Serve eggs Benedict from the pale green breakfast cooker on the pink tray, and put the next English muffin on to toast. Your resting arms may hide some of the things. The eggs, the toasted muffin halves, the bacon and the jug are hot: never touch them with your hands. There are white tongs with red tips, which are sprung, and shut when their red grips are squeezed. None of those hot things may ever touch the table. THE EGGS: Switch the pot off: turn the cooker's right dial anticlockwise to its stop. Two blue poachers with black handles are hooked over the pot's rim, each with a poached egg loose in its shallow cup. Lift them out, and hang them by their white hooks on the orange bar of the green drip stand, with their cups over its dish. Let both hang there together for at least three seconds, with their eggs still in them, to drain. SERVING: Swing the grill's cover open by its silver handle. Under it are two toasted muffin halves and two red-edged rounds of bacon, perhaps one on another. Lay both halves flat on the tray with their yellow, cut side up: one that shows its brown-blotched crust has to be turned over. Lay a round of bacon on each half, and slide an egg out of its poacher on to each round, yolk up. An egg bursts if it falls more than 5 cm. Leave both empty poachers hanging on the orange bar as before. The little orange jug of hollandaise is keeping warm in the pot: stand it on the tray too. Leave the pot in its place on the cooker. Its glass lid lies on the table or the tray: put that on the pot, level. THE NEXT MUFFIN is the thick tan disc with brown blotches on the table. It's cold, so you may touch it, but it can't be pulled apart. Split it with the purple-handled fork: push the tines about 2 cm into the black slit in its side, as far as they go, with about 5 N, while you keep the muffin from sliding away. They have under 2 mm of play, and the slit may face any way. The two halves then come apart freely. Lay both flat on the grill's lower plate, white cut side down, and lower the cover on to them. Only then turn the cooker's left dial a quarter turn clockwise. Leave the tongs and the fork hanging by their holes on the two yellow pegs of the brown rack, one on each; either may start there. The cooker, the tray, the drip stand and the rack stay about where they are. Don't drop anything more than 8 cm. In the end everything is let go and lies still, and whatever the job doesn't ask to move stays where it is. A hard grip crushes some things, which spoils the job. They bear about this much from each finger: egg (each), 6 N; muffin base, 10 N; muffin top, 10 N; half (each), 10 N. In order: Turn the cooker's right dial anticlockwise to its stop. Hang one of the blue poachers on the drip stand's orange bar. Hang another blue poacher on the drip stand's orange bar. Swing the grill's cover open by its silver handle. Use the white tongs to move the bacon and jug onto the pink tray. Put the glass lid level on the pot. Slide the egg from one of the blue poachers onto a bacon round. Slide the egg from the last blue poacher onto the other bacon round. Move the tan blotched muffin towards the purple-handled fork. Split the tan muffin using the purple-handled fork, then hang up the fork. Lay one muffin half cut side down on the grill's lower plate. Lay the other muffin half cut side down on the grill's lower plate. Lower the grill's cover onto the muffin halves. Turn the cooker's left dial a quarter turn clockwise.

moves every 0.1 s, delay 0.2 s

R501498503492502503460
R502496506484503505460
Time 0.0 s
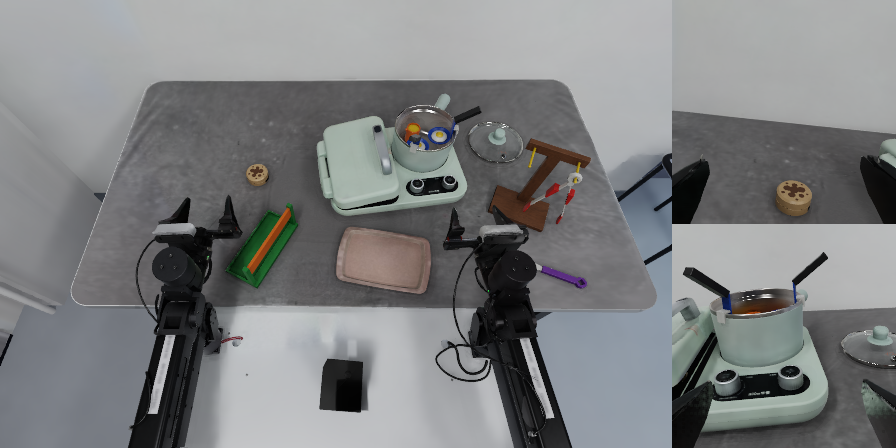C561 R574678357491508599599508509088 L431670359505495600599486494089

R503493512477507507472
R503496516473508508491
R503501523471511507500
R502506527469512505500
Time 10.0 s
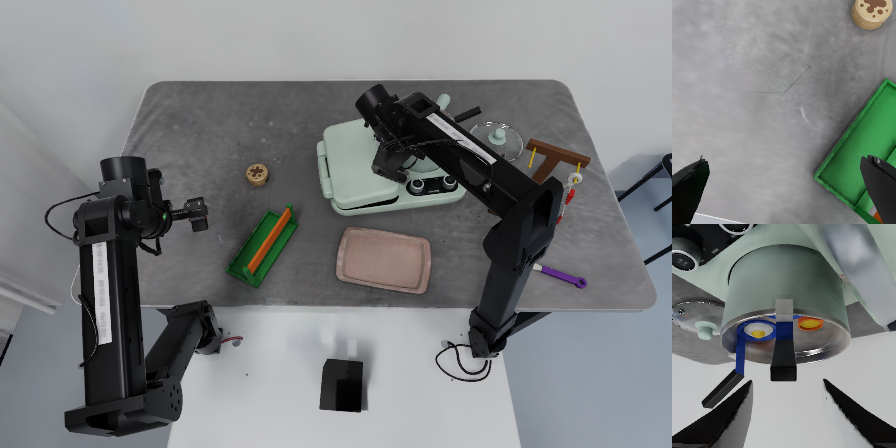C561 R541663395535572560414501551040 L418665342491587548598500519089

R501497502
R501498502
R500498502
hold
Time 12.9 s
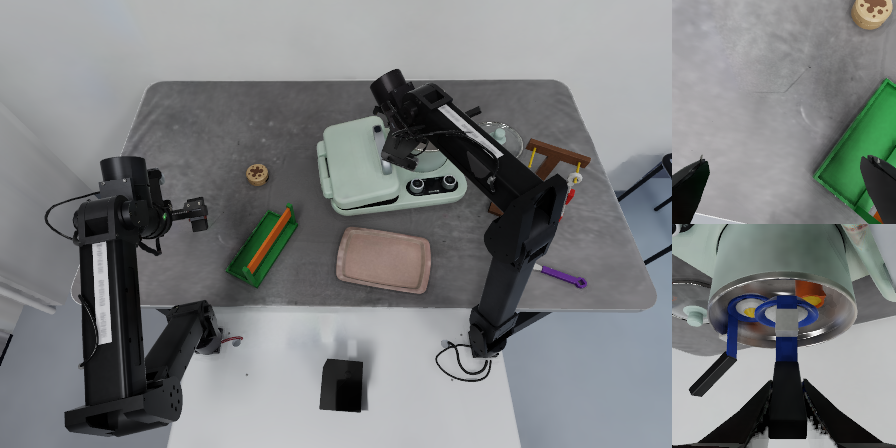C561 R546659403534570562413499549017 L418665342491587548598500519089

R461487472501482499490
R454488467502478500490
R451492464503475500490
R448496463503474501490
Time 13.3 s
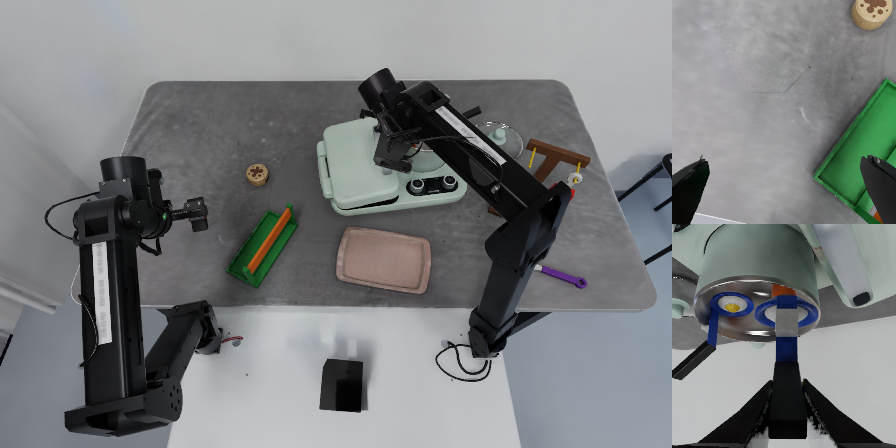C561 R536654395524571566406500534017 L418665342491587548598500519089

R448500463503474501490
R447501463503474501490
R448503463504475501490
R447503463504475502490
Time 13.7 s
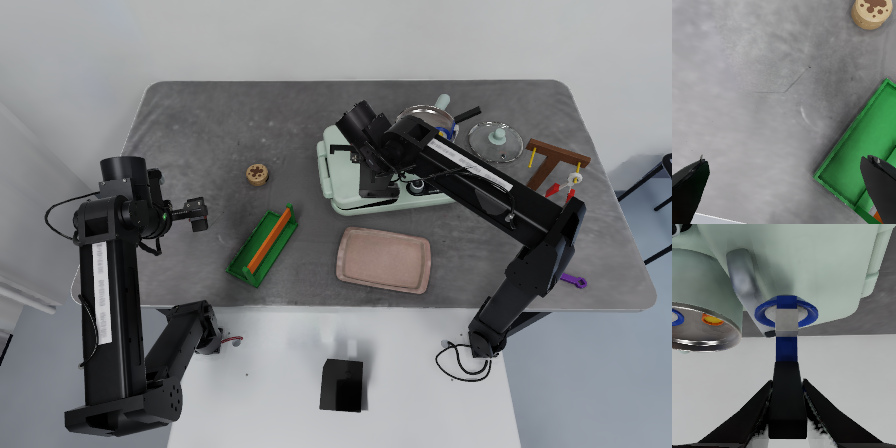C561 R516655381500570571400499501017 L418665342491587548598500519089

R447504464504476502490
R447505464503476502490
R447507464503476502490
R447509463503475502490
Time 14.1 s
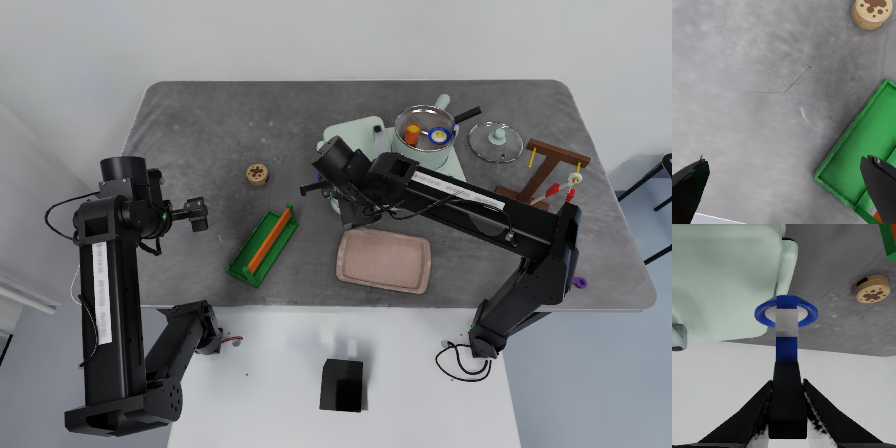C561 R496659366477569569405499469017 L418665342491587548598500519089

R447510463503473502490
R447510463503472503490
R448510464503471503490
R449509464503471503490
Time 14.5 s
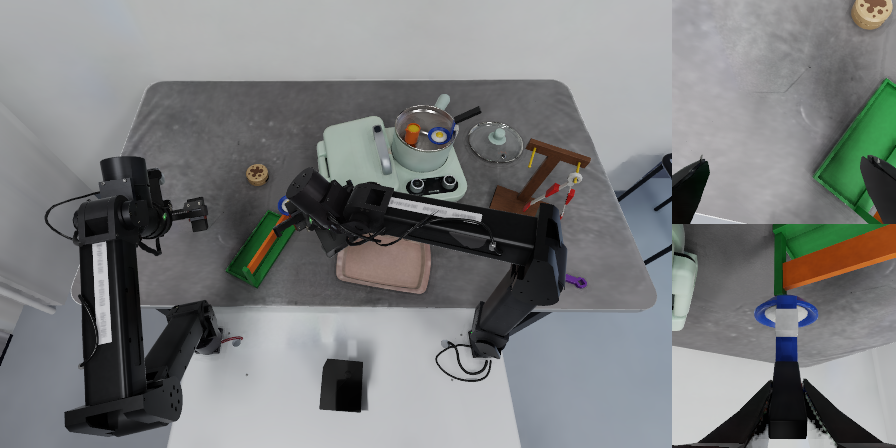C561 R477666352455568558420499439017 L418665342491587548598500519089

R456505470503474503490
R463503475503478502490
R478496486503487503490
R490493494502495503490
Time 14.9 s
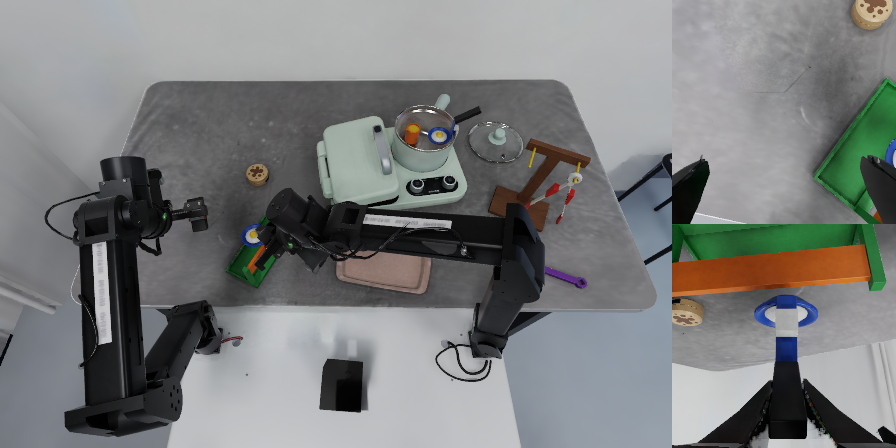C561 R458673339437568537448499414017 L418665342491587548598500519089

R497492500502499502490
R498493501
R498493501
R498493501
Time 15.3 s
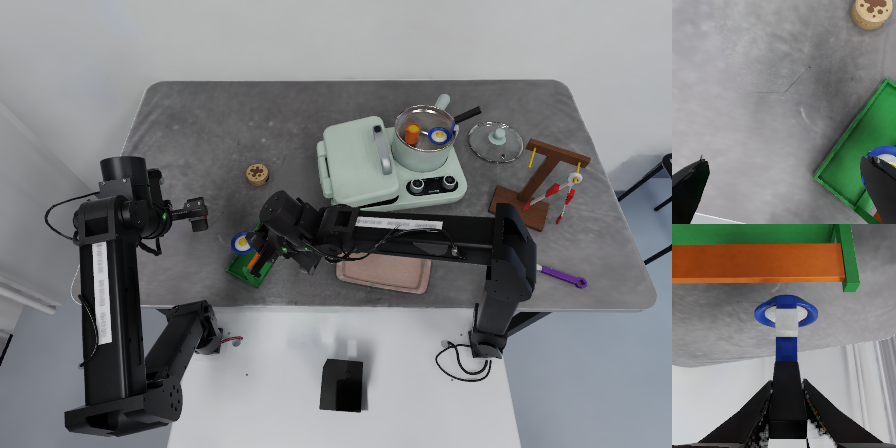C561 R456673338434567534453499412017 L418665342491587548598500519089

R498494500
R499495500
R499497501
R500498501
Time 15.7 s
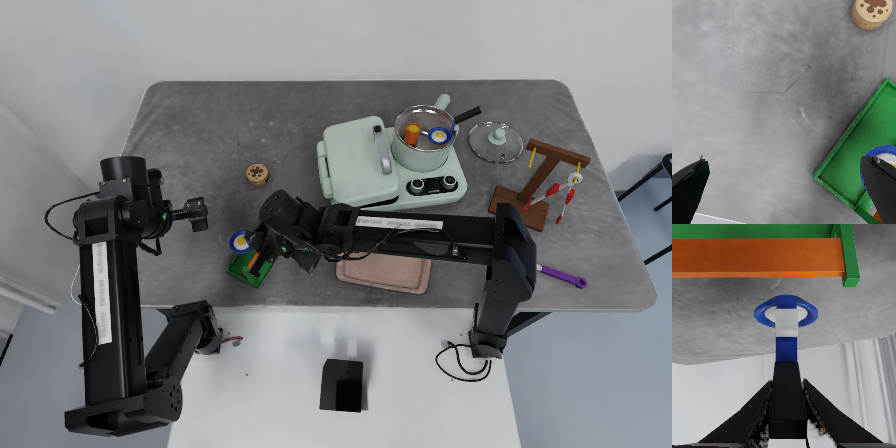C561 R456671338434566535453499412017 L418665342491587548598500519089

hold
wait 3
R499508498501500501490
R499516497502500502490
R500520496
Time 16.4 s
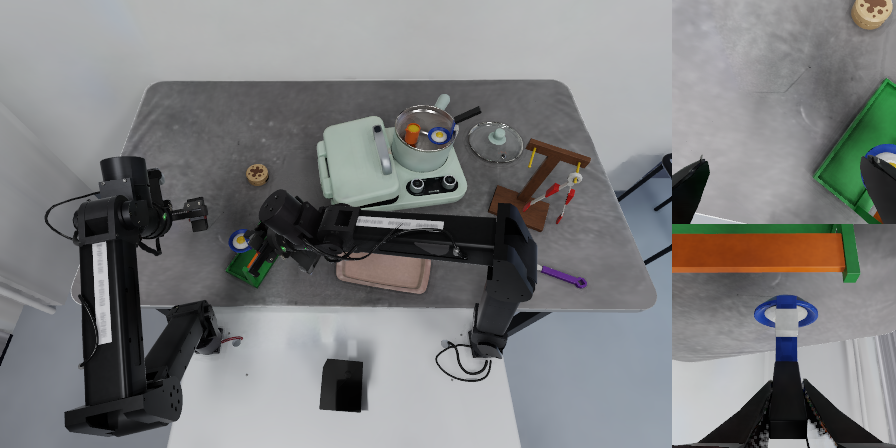C561 R456671338433566535453500412017 L418665342491587548598500519089

R500518496
R500514497
R501513498
R501513499
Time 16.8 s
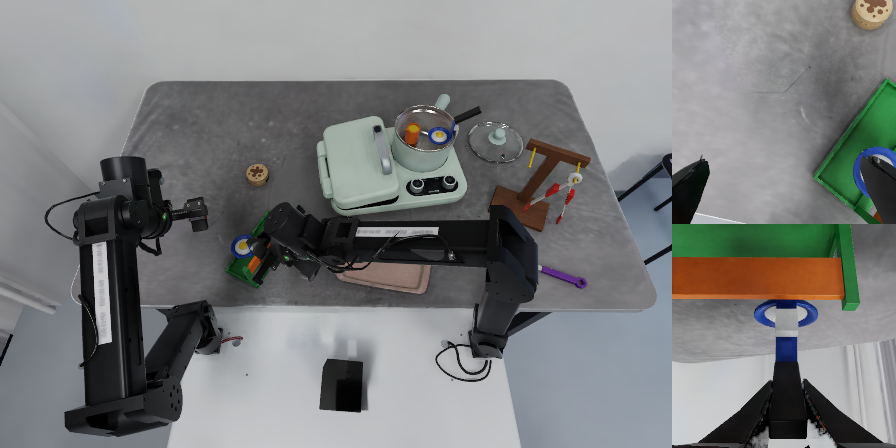C561 R456677337432564536453500412017 L418665342491587548598500519089

R501513499
R500513500
R499514500
R499510500
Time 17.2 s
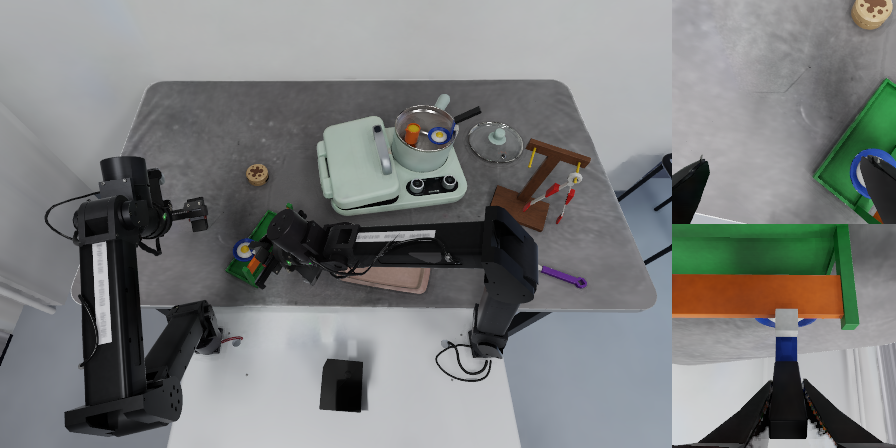C561 R456681336432564537453500412017 L418665342491587548598500519089

R500505500
R500504500500500500524
R500504500500500500524
R500504500500500500519
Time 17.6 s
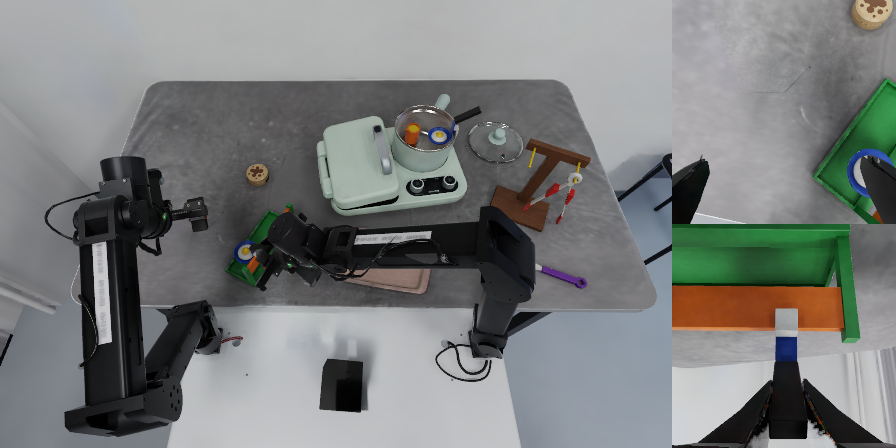C561 R456683336432563537453500412020 L418665342491587548598500519089

R502507500
R502506500
R501503500
hold
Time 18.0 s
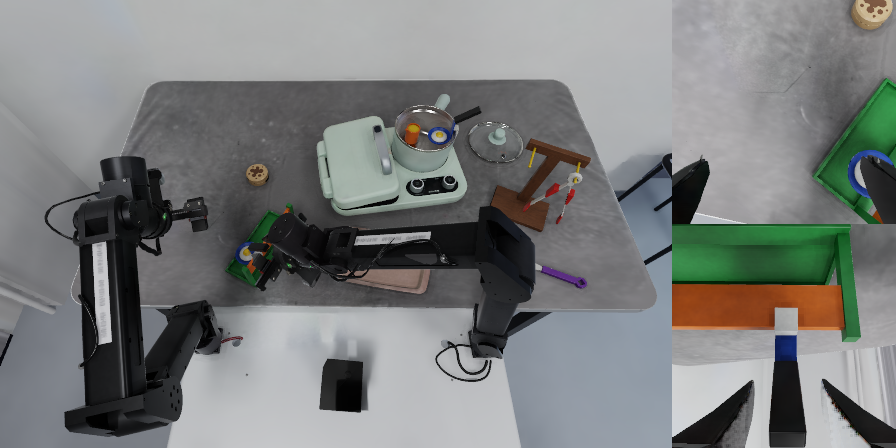C561 R456684336432563537453500412039 L418665342491587548598500519089

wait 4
R506494497
R511487494
R514482492
R514482492
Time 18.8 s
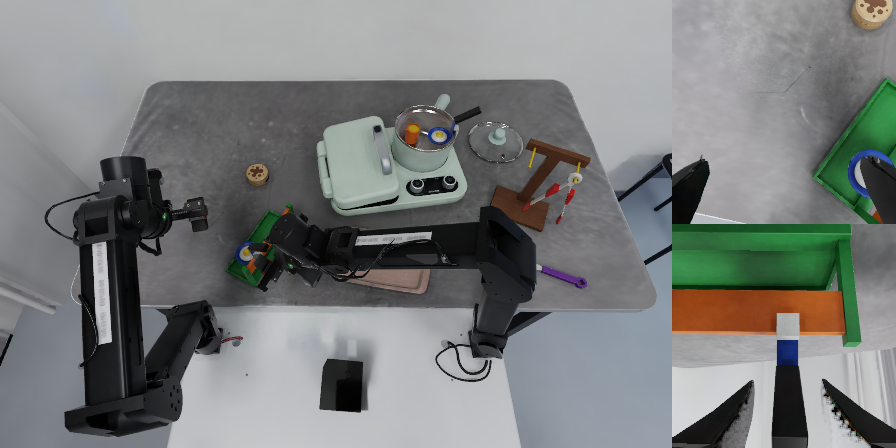C561 R458682335432563537453501412039 L418665342491587548598500519089

R517483498494507500500
R519481504488513501500
R523477510482519503500
R527475514479522504500
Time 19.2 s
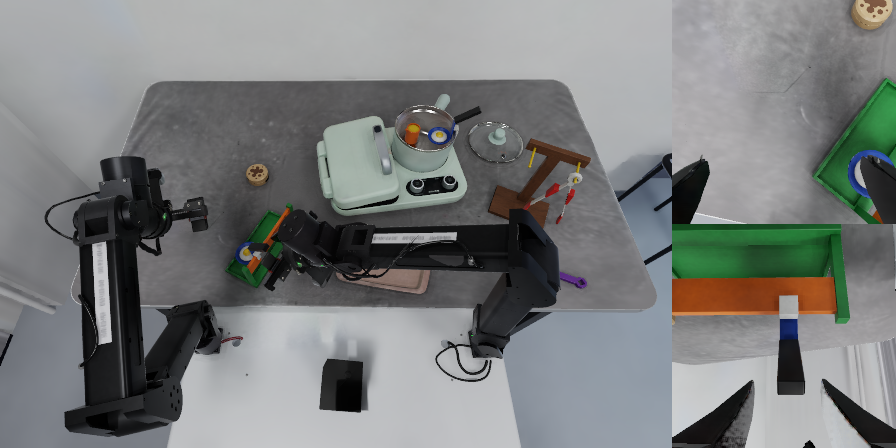C561 R463675334434565537448496415039 L418665342491587548598500519089

R530477515476522504500
R531479514474522505500
R531482514473521506500
R530484513472521507500
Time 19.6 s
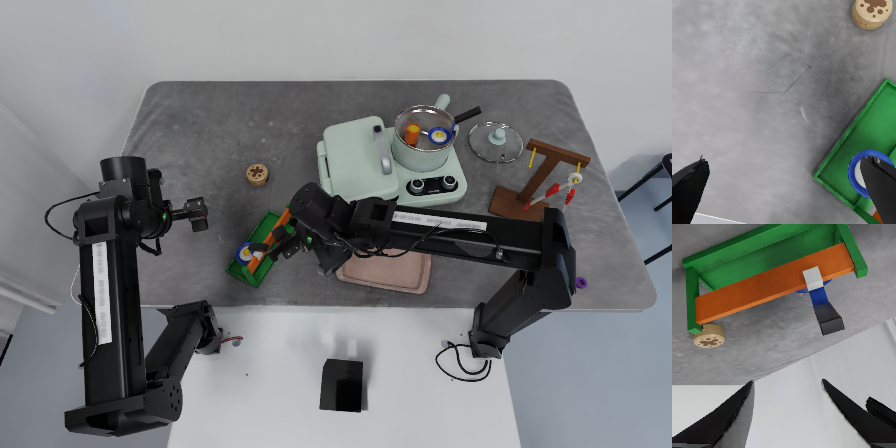C561 R474666341440571537428472437039 L418665342491587548598500519089

R530486514472520508500
R530487514472519509500
R530488514472519510500
R529488514472519511500
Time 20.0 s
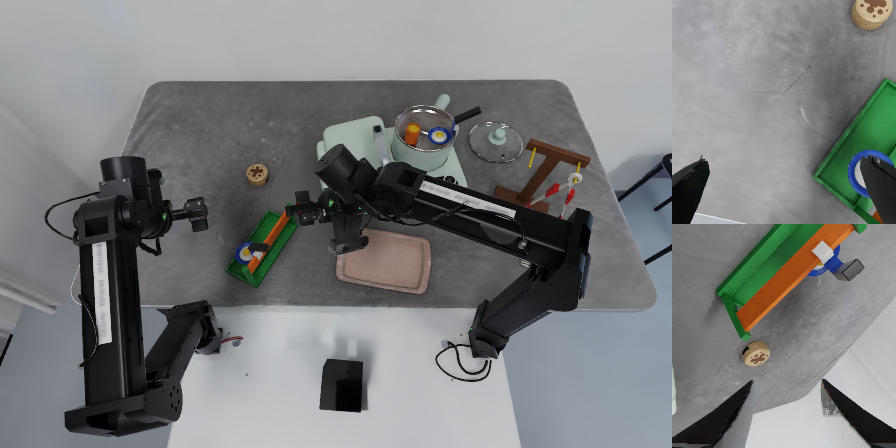C561 R486660348442576529419450470039 L418665342491587548598500519089

R529488514473519511500
R530488515474519512500
R531488515474519513500
R531488515475520513500
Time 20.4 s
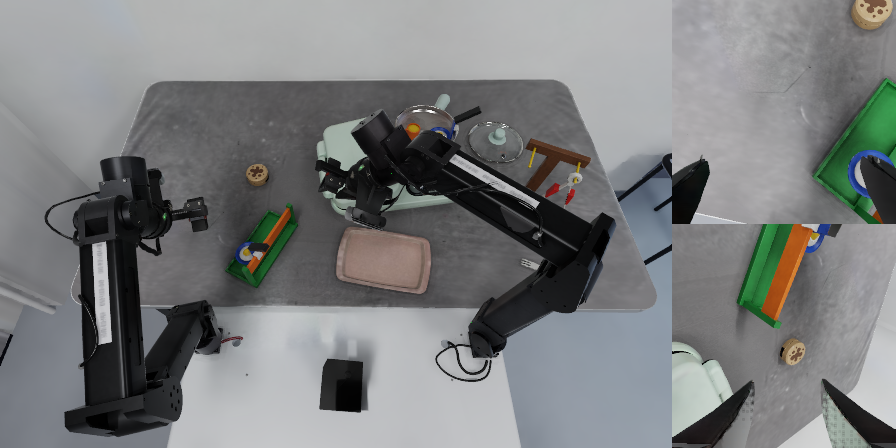C561 R498656356438576521424436509039 L418665342491587548598500519089

R530487515476520514500
R531487515476521514500
R531487516477522514500
R531488515477522514500
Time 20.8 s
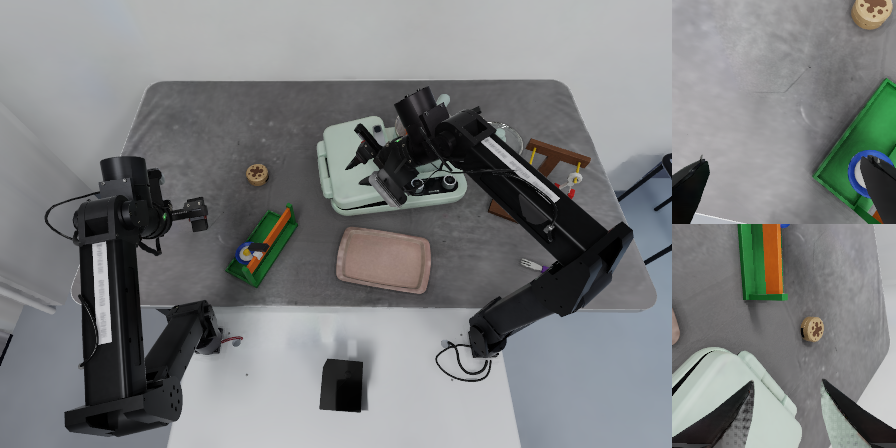C561 R511653364432571519443433547039 L418665342491587548598500519089

R532488516478522514500
R532488516478522514500
R532488517479523514500
R532489517479523514500
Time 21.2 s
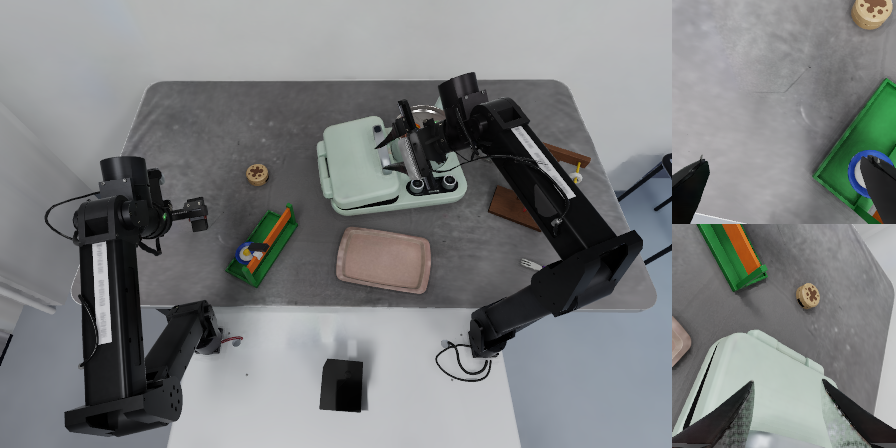C561 R524650372427565523472442576039 L418665342491587548598500519089

R533490518479524514500
R533491518478523513500
R533492518478523513500
R533493518478523513500
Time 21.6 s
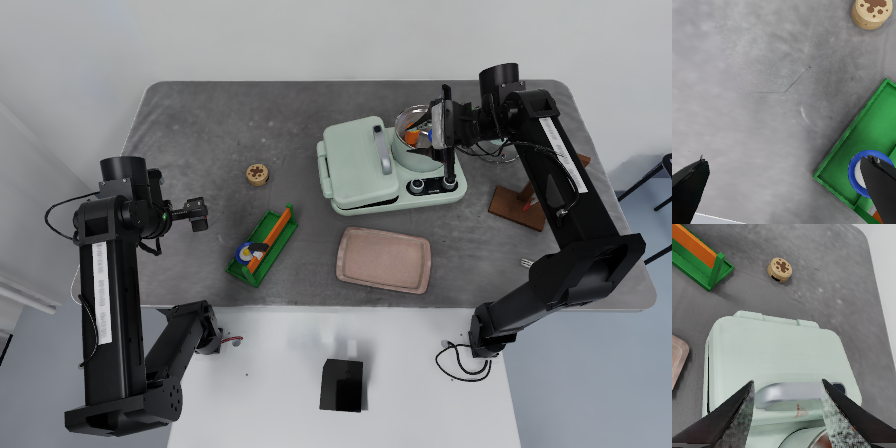C561 R537648379427561530503458591039 L418665342491587548598500519089

R533494518478523513500
R534495519478523513500
R533497518477523512500
R533498518477522512500
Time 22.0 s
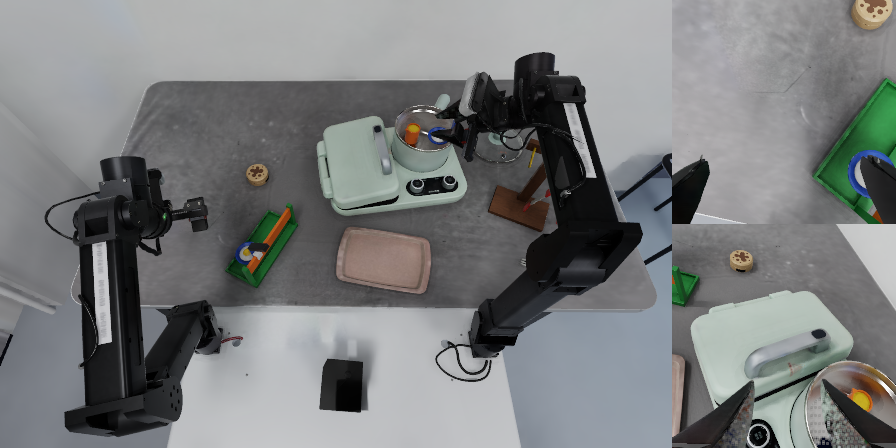C561 R551646388429559538536484592039 L418665342491587548598500519089

R532501518476521513500
R531503519476521514500
R528505519476521515500
R527505518477521515500
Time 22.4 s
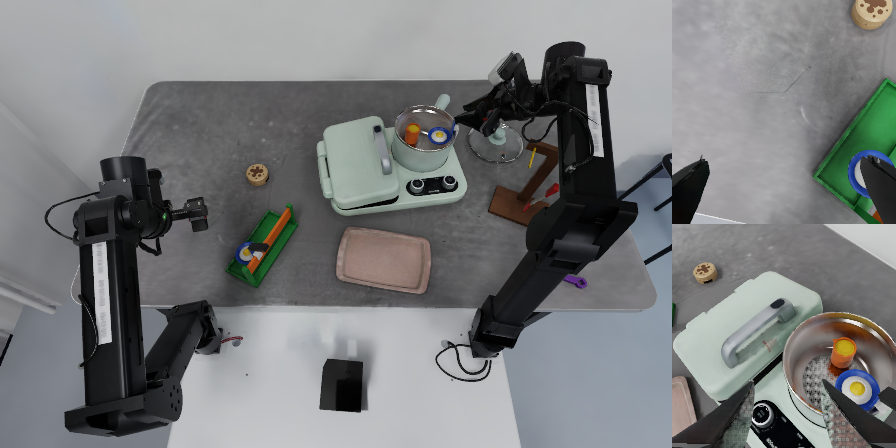C561 R566647396433561541561515578039 L418665342491587548598500519089

R524508518477520516500
R522510518478520517500
R517513518479521518500
R515514518480522518500
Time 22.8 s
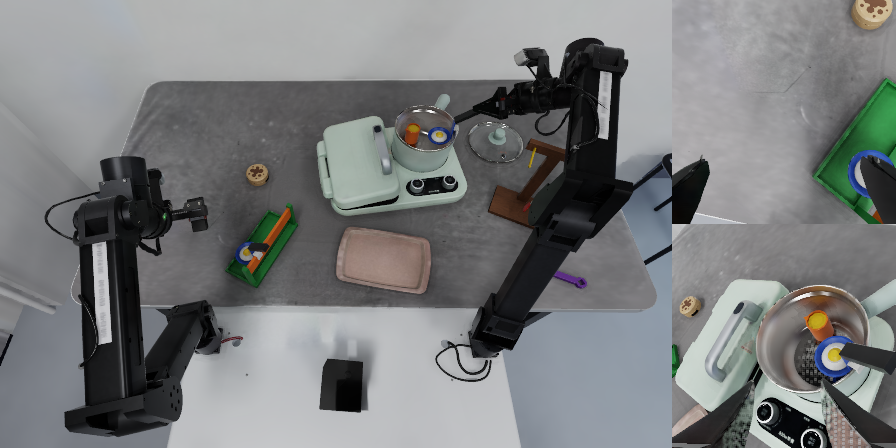C561 R577651404433562542574545551039 L418665342491587548598500519089

R511515519483522518500
R509517519485523518500
R505515517489520516500
R503509516493518513500
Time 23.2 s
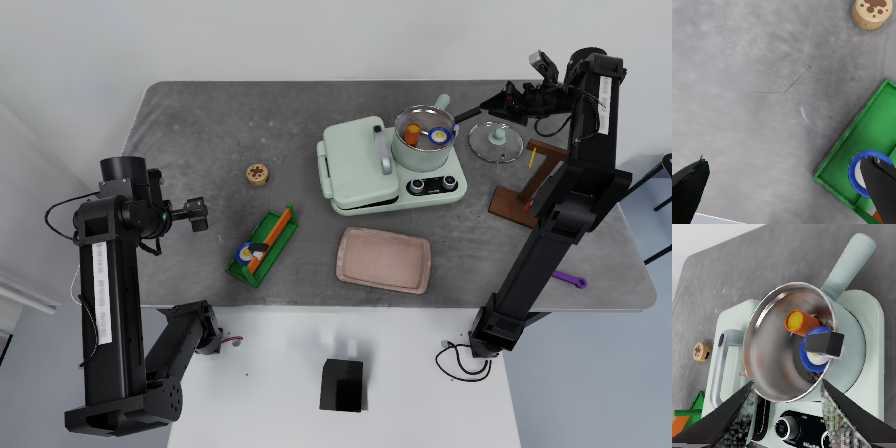C561 R583659410433559546571569515039 L418665342491587548598500519089

R500501510497510508500
R499496506500504504500
R498495502
R498495501
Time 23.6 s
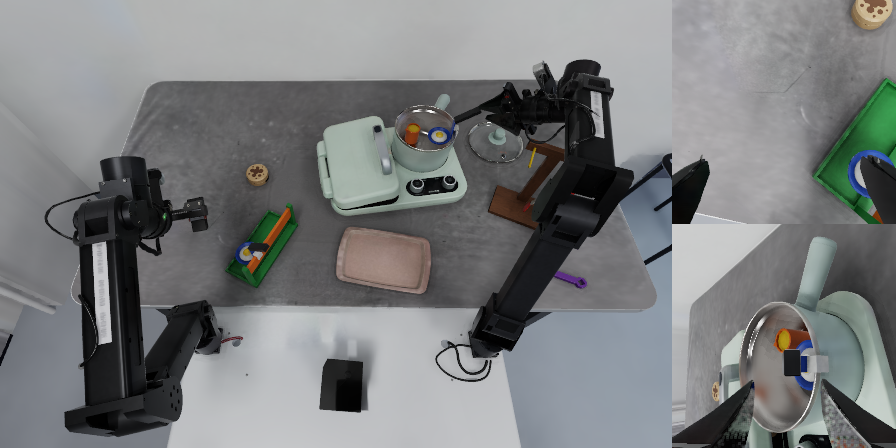C561 R585664414436555553562578494039 L418665342491587548598500519089

R497496500
R497496500
R498496500
R499498500
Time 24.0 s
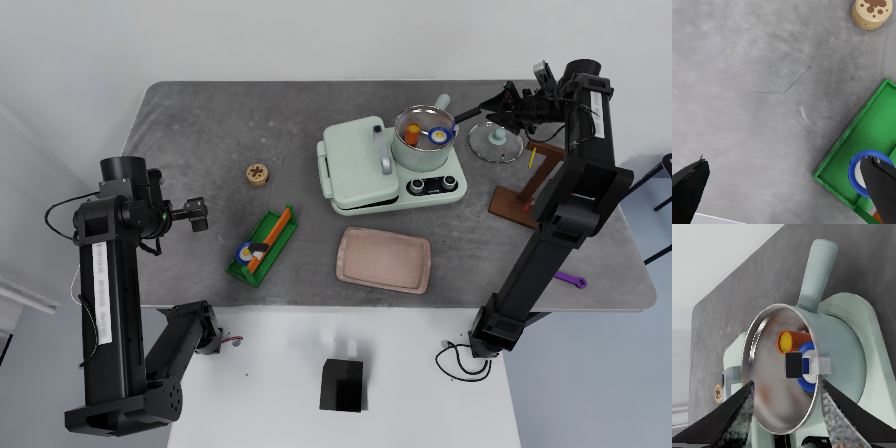C561 R585664414435555553562578494039 L418665342491587548598500519089

hold
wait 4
R494507504
R489514508
R487517510
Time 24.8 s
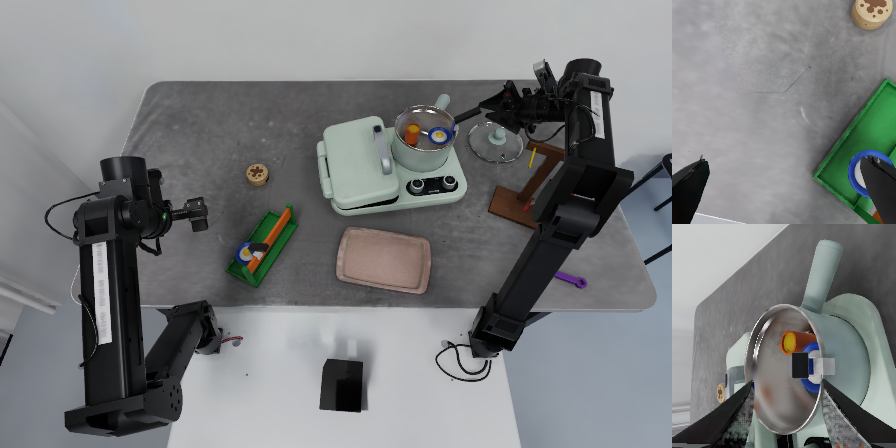C561 R584663414435554553561579495039 L418665342491587548598500519089

R490517510500502500500
R493514510
R494511510
R497505507
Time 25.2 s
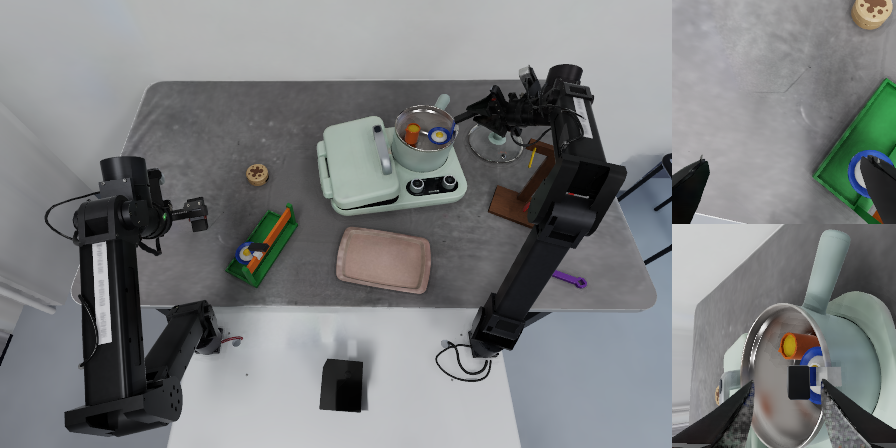C561 R579669417434553553560580496039 L418665342491587548598500519089

R501506503
R503505501499501499460
R503505501499501499460
R503504501499501499474
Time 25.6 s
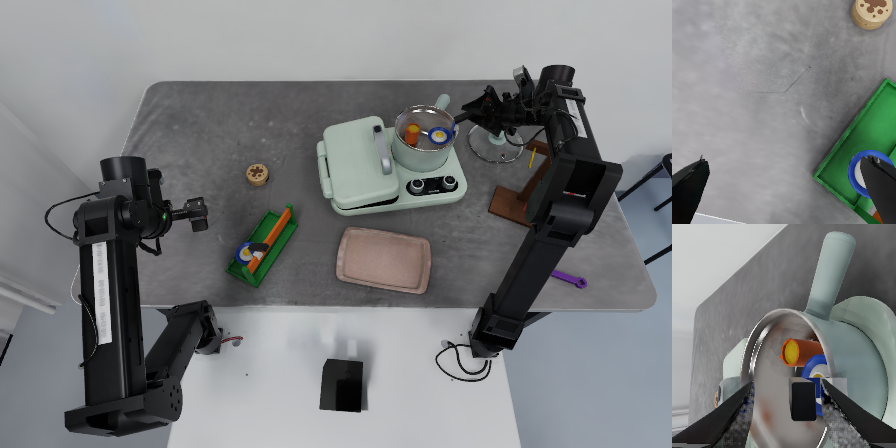C561 R577669419434552554560580496025 L418665342491587548598500519089

R500501501500500500490
R499500501501500500489
R500500501501500500490
R499492501
